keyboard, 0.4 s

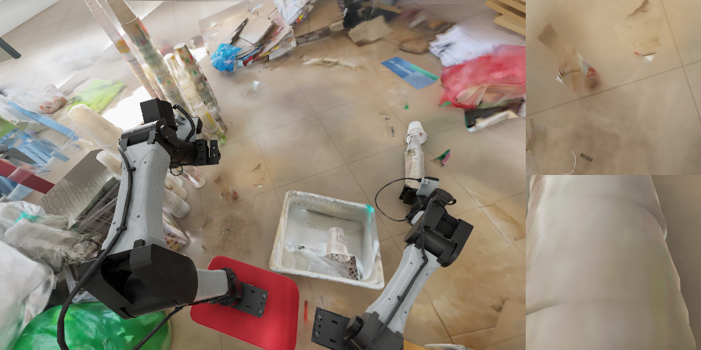R 515 914 399, 30 50 81, 94 -1 -34, 78. L -268 483 361, 1 89 46, 100 -1 -1, 98. Camera 948, -15 86 50, 99 17 0

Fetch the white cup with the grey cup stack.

-
